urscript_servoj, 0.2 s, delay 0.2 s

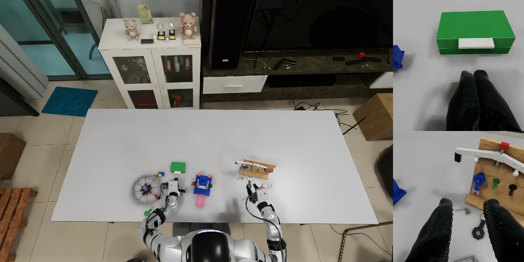R joints 29 -49 -31 -37 55 45 12, 272 -241 161, 89 25 -38, 27 -96 1, 28. L joints -27 45 -74 13 -69 -16 36, 357 155 18, 92 -5 -38, -6 -100 -1, 0. Camera 28 42 1169, 49 -1 -87, -1 -100 0
servoj([0.5112, -0.8531, -0.5370, -0.6401, 0.9597, 0.7789, 0.2072]) # right
rq_move(164) # right
servoj([-0.4747, 0.7770, -1.2974, 0.2247, -1.1956, -0.2735, 0.6286]) # left
rq_move(255) # left

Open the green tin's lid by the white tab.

rq_move(161) # right
servoj([-0.4850, 0.7724, -1.2940, 0.2172, -1.1940, -0.2713, 0.6268]) # left
